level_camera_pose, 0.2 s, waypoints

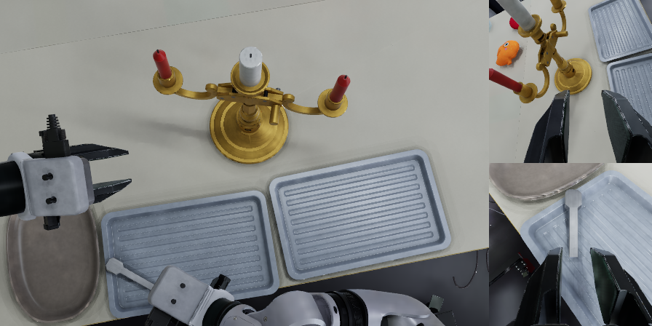R -106 782 17, -72 61 32, 46 9 88, 22. L -129 601 136, 79 55 29, 11 34 -93, 25. Camera 822, 0 97 23, 100 0 0
R474696254428561532546509588022 L468650284579555529511534407025

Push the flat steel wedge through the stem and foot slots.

R473696254427561532547509588023 L468650284579555529511534407026
